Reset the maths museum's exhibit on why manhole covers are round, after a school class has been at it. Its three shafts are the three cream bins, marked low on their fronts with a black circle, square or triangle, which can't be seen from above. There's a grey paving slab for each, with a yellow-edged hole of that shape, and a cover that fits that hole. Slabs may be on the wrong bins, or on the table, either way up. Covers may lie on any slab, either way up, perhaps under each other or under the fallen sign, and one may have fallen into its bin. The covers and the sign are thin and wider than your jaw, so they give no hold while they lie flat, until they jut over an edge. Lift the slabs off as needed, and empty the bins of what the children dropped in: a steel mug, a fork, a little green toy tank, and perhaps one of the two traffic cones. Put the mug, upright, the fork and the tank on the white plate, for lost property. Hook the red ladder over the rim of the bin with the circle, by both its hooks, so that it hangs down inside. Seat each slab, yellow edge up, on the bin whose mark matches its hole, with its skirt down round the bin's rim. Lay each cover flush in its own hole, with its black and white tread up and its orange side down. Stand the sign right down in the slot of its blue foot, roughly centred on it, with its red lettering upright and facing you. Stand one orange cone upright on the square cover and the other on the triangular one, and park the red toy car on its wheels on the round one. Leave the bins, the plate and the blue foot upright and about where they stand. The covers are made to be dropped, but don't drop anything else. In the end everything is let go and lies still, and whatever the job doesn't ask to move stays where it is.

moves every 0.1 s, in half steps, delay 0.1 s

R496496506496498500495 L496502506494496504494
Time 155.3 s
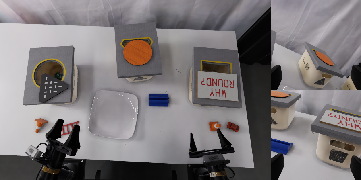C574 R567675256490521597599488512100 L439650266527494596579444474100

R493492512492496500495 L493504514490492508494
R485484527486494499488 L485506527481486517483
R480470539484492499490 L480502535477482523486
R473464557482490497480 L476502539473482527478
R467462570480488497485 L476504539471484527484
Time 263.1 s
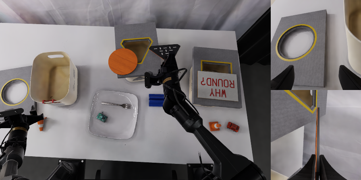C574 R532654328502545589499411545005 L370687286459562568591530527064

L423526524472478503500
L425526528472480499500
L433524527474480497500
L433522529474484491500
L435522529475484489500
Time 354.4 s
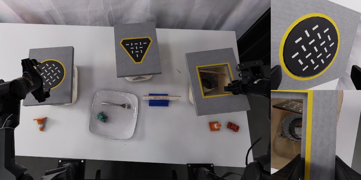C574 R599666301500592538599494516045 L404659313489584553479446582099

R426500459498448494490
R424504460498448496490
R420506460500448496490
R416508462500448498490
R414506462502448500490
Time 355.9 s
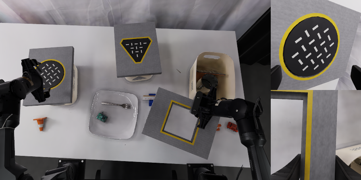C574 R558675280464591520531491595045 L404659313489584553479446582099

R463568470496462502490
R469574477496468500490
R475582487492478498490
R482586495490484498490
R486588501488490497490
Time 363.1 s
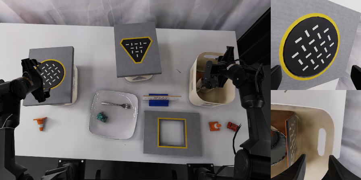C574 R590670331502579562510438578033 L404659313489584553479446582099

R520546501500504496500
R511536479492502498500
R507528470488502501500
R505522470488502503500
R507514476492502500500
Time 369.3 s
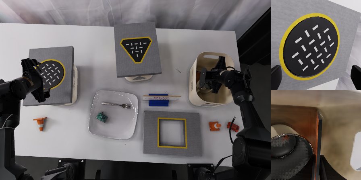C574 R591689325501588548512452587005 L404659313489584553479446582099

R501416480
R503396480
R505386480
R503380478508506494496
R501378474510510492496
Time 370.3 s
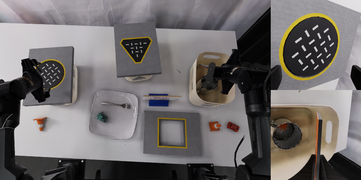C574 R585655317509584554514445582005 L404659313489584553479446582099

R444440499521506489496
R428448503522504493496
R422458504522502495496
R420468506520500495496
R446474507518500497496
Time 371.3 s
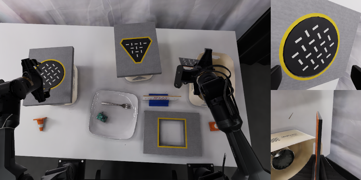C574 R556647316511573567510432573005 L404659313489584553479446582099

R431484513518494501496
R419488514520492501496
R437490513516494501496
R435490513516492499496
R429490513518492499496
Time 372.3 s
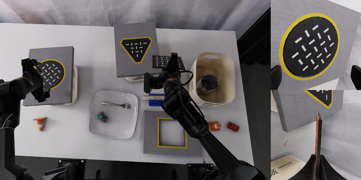C574 R529649317505563578505422563005 L404659313489584553479446582099

R428484511518490503496
R426484510520490505496
R420484510522490505496
R408486510524488505496
R426484510520488505496
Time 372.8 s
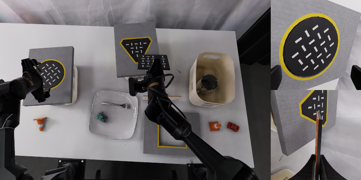C574 R514651317500556583502417556005 L404659313489584553479446582099

R426488508520488505496
R420492506520488505496
R412496506522488505496
R426494504518488505496
R440500505518490505496
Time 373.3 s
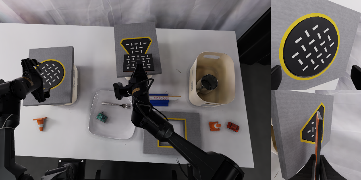C574 R500655317494549587499413549005 L404659313489584553479446582099

R452506506516492505496
R458510506514492503496
R462514502512492501496
R470510501508494502496
R478508501508494502496
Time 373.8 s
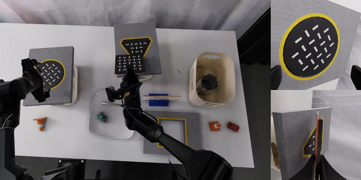C574 R494659317491543590499410543005 L404659313489584553479446582099

R486506503506496502496
R488506503506496502496
R488508503504496502496
R488508501504496502496
R488510501504494500496
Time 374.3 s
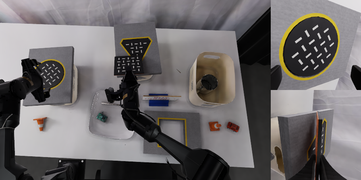C574 R493663318491543590500410543005 L404659313489584553479446582099

R488504501504494500496
R488498501506494500496
R488498501504496502496
R490498500
R490496500
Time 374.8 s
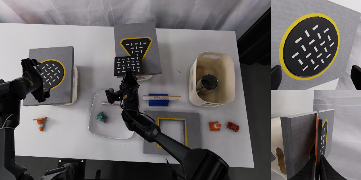C574 R493663318491542590500409542005 L404659313489584553479446582099

R490496500
R490496500
R494498500
R496496500
hold
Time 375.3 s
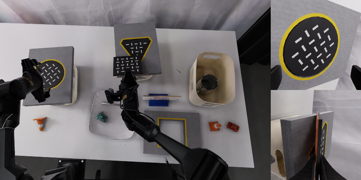C574 R492664318489541590499409541005 L404659313489584553479446582099

hold
hold
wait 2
R502498500500500500514
R502498500500500500514
R502498500500500500510
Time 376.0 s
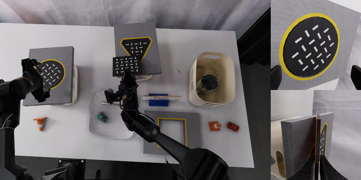C574 R492664318489541590499409541017 L404659313489584553479446582099

hold
hold
hold
R500512498
R500524496
R500534494500500500507
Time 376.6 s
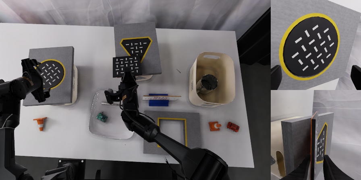C574 R492664318489541591499409541017 L404659313489584553479446582099

R500542494500500500507
R498544494500500500506
R498542496
R500536496
R500526498
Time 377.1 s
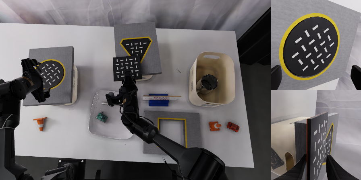C574 R492670316488540591499409540026 L404659313489584553479446582099

R500522498
R500524498
R500528498
R500530498
R500526498
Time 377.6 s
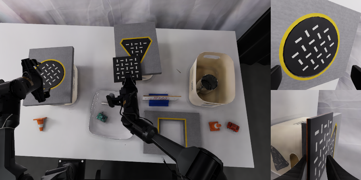C574 R492673316488540591499408540026 L404659313489584553479446582099

R502518498
R502514498
R502514500
R502512500
R500512498
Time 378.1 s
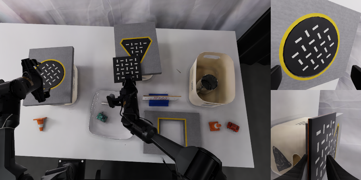C574 R492674316488540591499408540026 L404659313489584553479446582099

R500510498
R500508500
R502504500
hold
hold
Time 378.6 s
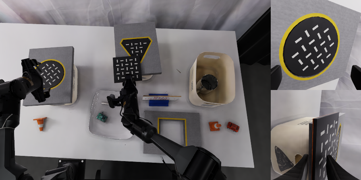C574 R492676316489541591499409541026 L404659313489584553479446582099

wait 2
R501498478
R504496456
R507492436
R511486427
R531484434498514508500
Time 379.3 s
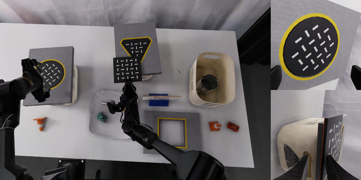C574 R492677307487542590497409542026 L404659313489584553479446582100

R551480445497524516500
R571480471495536524500
R582482490493544528500
R586482504493546530500
R591484510494548532500
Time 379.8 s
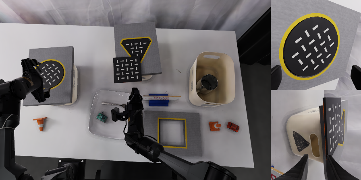C574 R501674299497544590518412544026 L404659313489584553479446582100

R593484516494548532505
R593486518494550532505
R593486520495548530500
R591486520495548530500
R589484520495548530500
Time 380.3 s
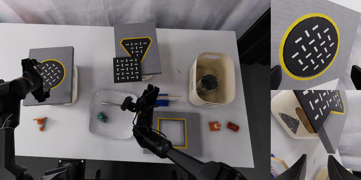C574 R516672303514549586548421538031 L404659313489584553479446582100

R587482520498548532500
R585480520498548532500
R585480520500548532500
R585480520500548532500
R585480518500548532500
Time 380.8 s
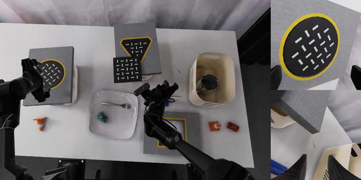C574 R531671307528556578572434521031 L404659313489584553479446582100

R585480518500548532500
R585482518502548532500
R583482516502548532500
R583482516502548532500
R583482514504546532500
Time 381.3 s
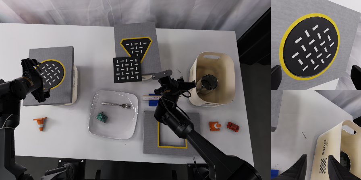C574 R545669312539563568587450496031 L404659313489584553479446582100

R583484514504546532500
R581486514504546532500
R579484514506546532500
R579488512506546532500
R579492512506544532500
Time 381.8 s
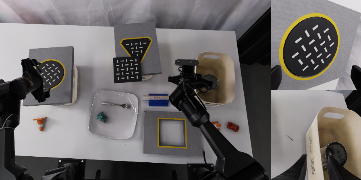C574 R560666316544569557590470468031 L404659313489584553479446582100

R579496512504544532500
R579498512504544532500
R577500512505544530500
R577502510505544530500
R575504510507544530500
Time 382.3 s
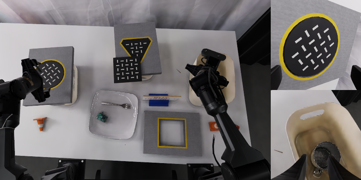C574 R576665320544576547580490441031 L404659313489584553479446582100

R575506510507544530500
R575514510510544532500
R573518511510544532500
R559542509507534526500
R543562510507526520500
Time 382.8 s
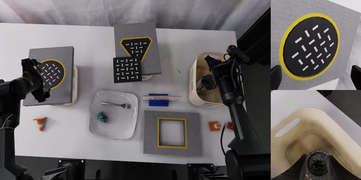C574 R591668322542582538559506419031 L404659313489584553479446582100

R527564511505516514500
R512568489490510510500
R503564474478506507500
R499550470478502505500
R498544464476502503500
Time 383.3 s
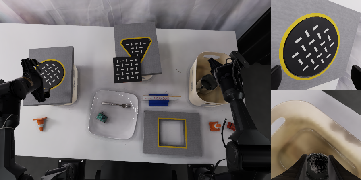C574 R593680321540586531552506415031 L404659313489584553479446582100

R498540462474502503500
R498536464474502503500
R496532468478500505500
R497522476482500505500
R497516480486500503500
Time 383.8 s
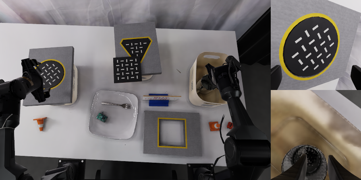C574 R593686316539590519552496414031 L404659313489584553479446582100

R499516478486502503500
R499516480486502503500
R497516480484502503500
R497516480484500505500
R497510486488500505500
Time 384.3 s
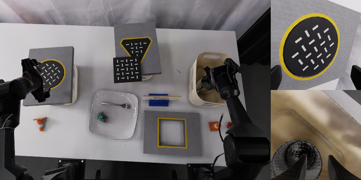C574 R593690312539591511551489415031 L404659313489584553479446582100

R498504492494500502500
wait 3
R500512494
R502522490
R502524492
R502526494
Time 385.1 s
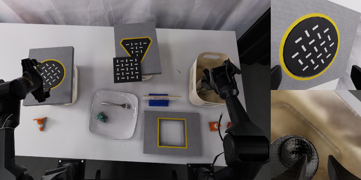C574 R592692310538592508551486415031 L404659313489584553479446582100

R502524498
R504524500
R504518500
R506518502
R506518500
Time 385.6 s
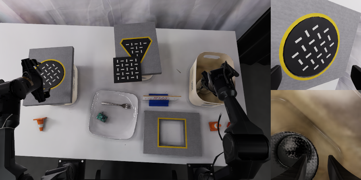C574 R592695310537592508551487415031 L404659313489584553479446582100

R506520500
R508520500
R508514500
R508508502
R506506502
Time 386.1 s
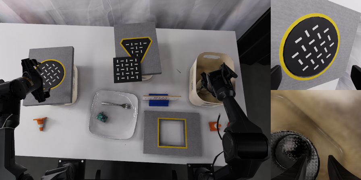C574 R592698309537592508551487415031 L404659313489584553479446582100

R508504502
R508504502
R506504502
R506504500
hold
hold
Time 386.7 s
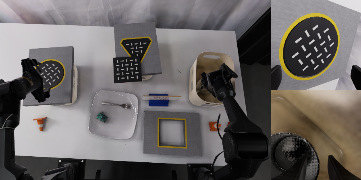C574 R593699310538592508551487415031 L404659313489584553479446582100

hold
hold
hold
R500500500500500500469
R500498500500500500469
R500498500500500500483
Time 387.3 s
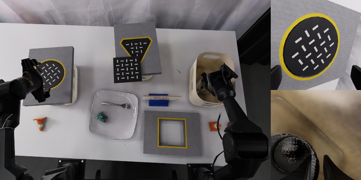C574 R593698310538592509551487415008 L404659313489584553479446582100

R500500498500500500493
R500500498500500500493
R500500498500500500493
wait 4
R500482498
R500462498
R500438498504500502493
R500416502510502504493
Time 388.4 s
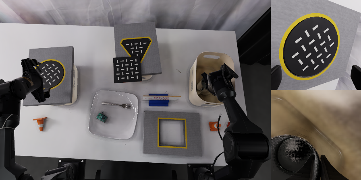C574 R593696309538592508551486415008 L404659313489584553479446582100

R496384502522506507493
R492364500533508510493
R484350493541508512493
R477344489545506514493
R457348484547502516493
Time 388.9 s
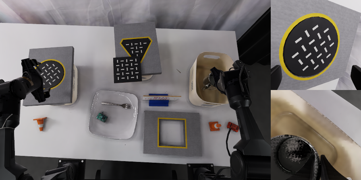C574 R592672307535591524547506412008 L404659313489584553479446582100

R439356481547500518493
R421388486539492514493
R407422490529486513493
R404446493521482511493
R428464495514488507493
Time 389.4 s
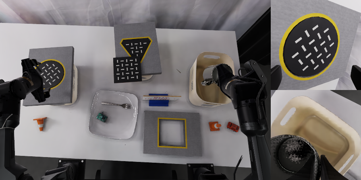C574 R580653303526585545550528418008 L404659313489584553479446582100

R426472496510484504493
R418476494510478500493
R409478490510472498493
R430478491508478498493
R430478493508478496493
